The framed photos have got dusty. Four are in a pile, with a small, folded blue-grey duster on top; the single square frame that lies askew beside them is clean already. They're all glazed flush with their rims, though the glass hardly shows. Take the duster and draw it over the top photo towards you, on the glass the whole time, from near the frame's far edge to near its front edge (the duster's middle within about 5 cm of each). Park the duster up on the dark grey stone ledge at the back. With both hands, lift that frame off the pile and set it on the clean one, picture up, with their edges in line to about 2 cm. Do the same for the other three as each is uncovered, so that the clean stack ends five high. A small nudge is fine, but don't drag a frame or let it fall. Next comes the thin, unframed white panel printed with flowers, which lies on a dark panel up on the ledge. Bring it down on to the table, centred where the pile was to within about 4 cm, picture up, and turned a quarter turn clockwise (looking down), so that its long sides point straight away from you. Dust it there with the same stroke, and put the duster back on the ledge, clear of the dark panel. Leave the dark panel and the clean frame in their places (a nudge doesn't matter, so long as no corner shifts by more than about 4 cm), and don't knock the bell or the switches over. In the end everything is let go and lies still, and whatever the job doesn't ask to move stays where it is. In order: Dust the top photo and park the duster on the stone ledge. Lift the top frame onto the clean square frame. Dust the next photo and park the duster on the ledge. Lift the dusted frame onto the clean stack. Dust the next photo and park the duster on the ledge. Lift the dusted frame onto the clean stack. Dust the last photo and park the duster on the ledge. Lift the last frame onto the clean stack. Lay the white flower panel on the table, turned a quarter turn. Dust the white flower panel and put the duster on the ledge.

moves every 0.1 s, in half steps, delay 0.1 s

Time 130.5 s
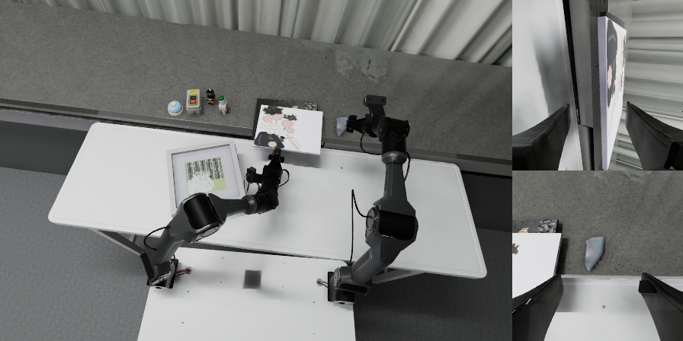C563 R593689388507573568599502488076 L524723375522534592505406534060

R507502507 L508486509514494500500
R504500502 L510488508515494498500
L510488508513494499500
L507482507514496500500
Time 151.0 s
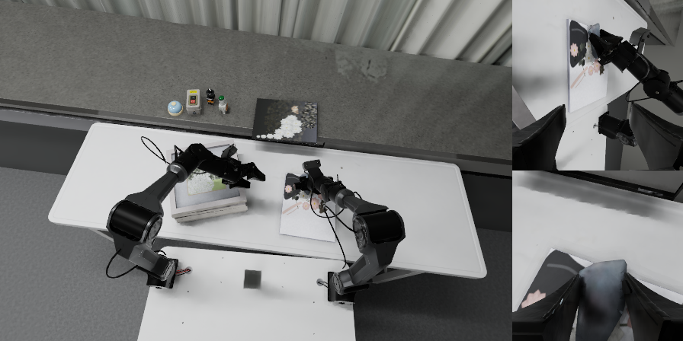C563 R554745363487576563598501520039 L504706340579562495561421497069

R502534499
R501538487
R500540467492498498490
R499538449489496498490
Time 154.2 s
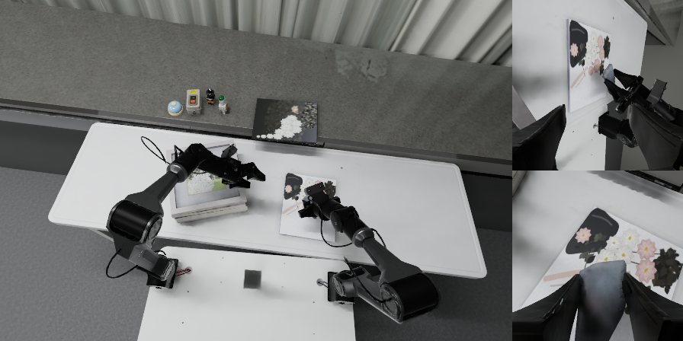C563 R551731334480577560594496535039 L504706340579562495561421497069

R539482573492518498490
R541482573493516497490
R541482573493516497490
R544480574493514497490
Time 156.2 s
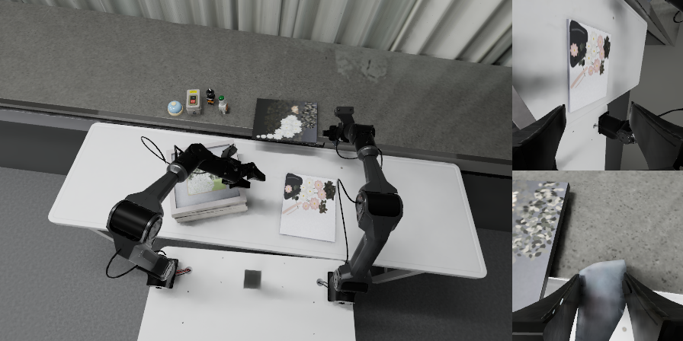C563 R582717399502577563600499499039 L504706340579562495561421497069

R557458568510516501490
R555460565510514501490
R555464560513514501490
R542478540510512501490
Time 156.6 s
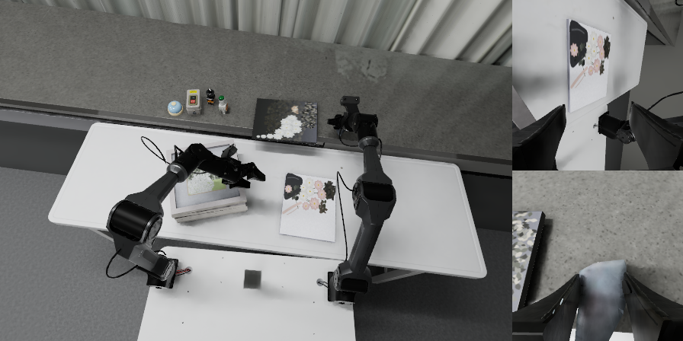C563 R589717412505576565600500492039 L504706340579562495561421497069

R531490523509508499490
R520486509509506499532
R516472507511504498532
R515458502511504498527
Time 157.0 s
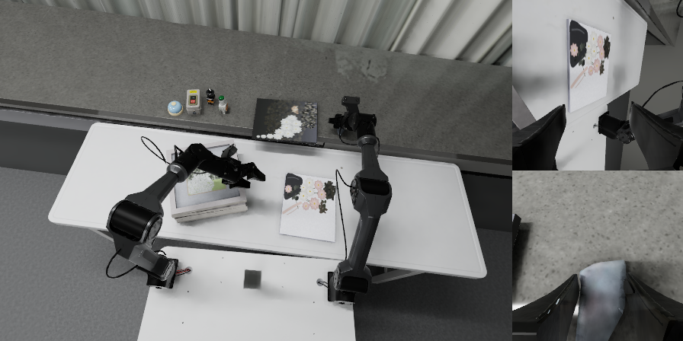C563 R592724418506576565599501489043 L504706340579562495561421497069

R516456499511504498507
R515448498510504496500
R514444496508504497500
R512422485509504499500
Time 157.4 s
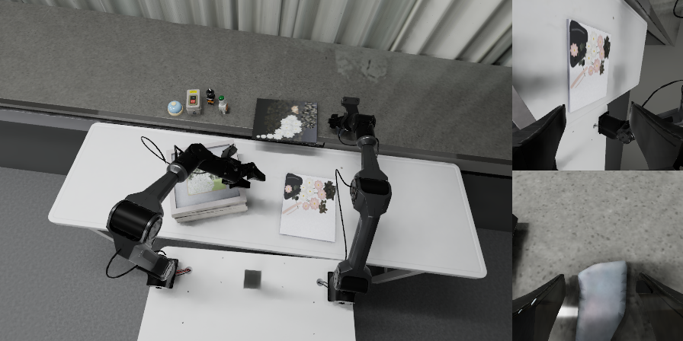C563 R593725418507575565599501489070 L504706340579562495561421497069

R510400475509504499500
R508392457512504497500
R508394445514504496500
R508408445515504498500
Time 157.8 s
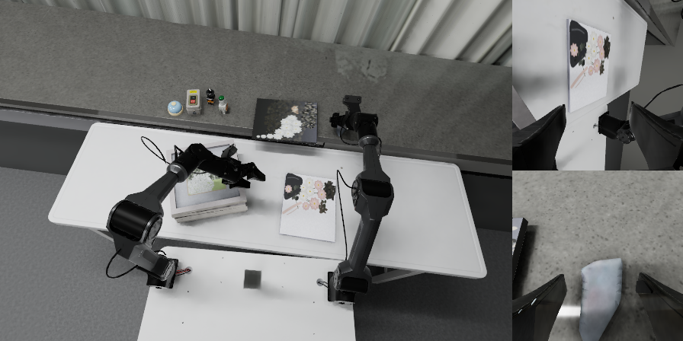C563 R592720415507575566599501489070 L504706340579562495561421497069

R509418454515502498500
R510428463515502498500
R511432469512502497500
R510438475512502497500
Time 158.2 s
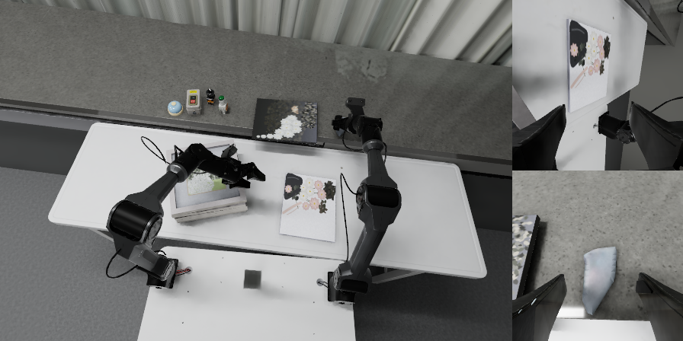C563 R592714409508574567599500488070 L504706340579562495561421497069

R510442482511504498500
R508446483512504500500
R509446480512504500500
R508446479512502500500
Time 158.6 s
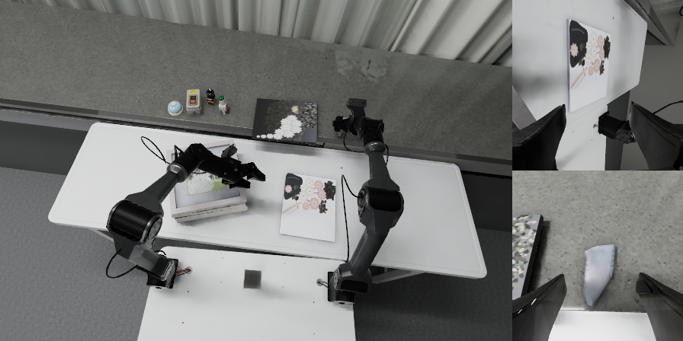C563 R592712406508573568599500489070 L504706340579562495561421497069

R508444479512502500500
R509448485511502498500
R510452489511502498500
R510456494511504498500
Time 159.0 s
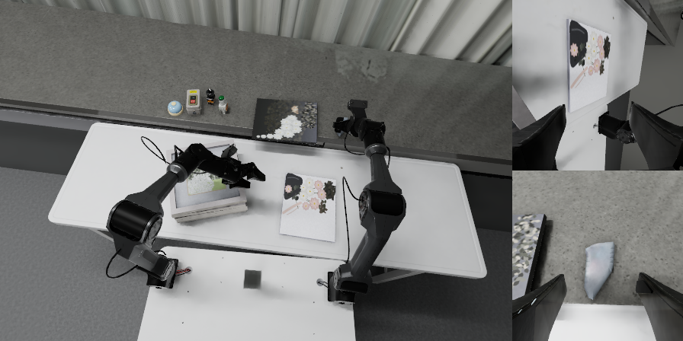C563 R591710404508572569599500489070 L504706340579562495561421497069

R510458494509504499500
R510456494509504499500
R510456494509502499500
R508464495508502497500
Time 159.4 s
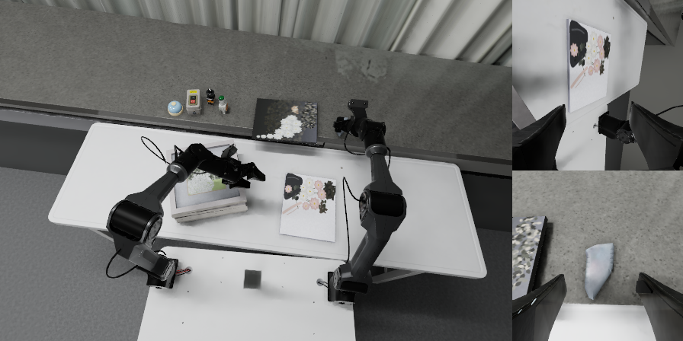C563 R591710403508571570599501488070 L504706340579562495561421497069

R508478497
R504492500
hold
hold
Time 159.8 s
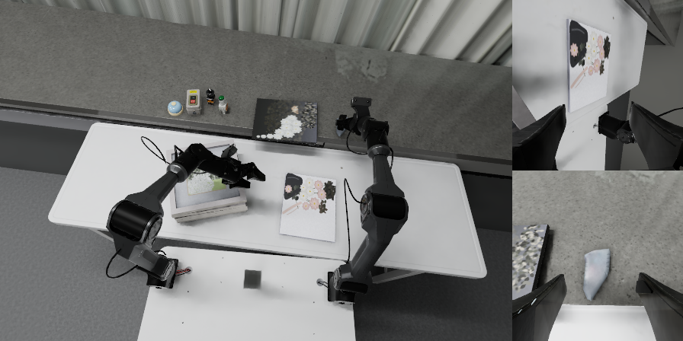C563 R592705403509569572599500488070 L504706340579562495561421497069

hold
hold
hold
hold
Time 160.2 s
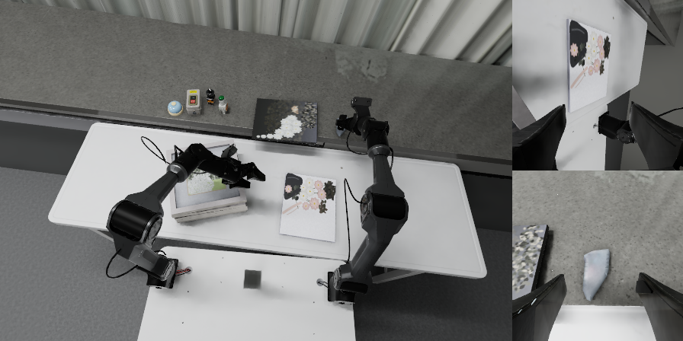C563 R593705403509569572599500488070 L504706340579562495561421497069

hold
hold
hold
hold
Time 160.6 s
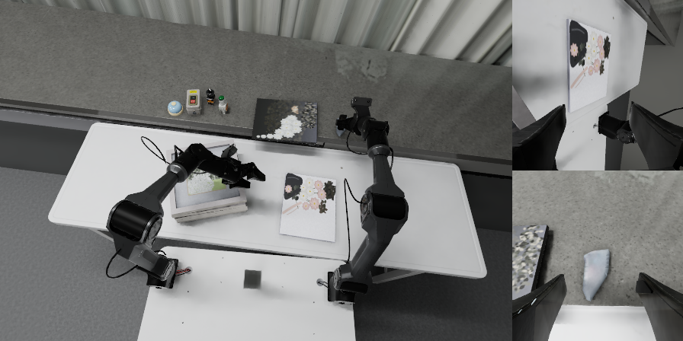C563 R593705403509569572599500488070 L504706340579562495561421497069

hold
hold
hold
hold
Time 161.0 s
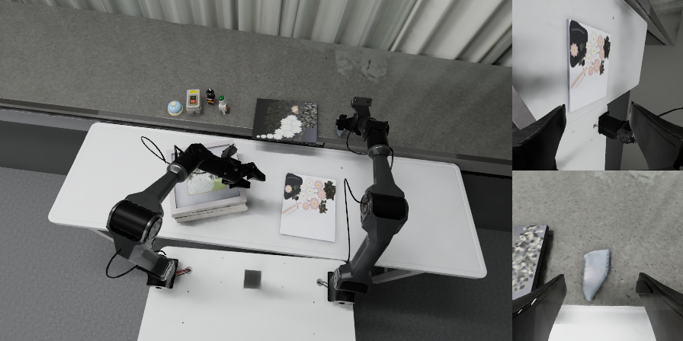C563 R593705403509569572599500488070 L504706340579562495561421497069

done
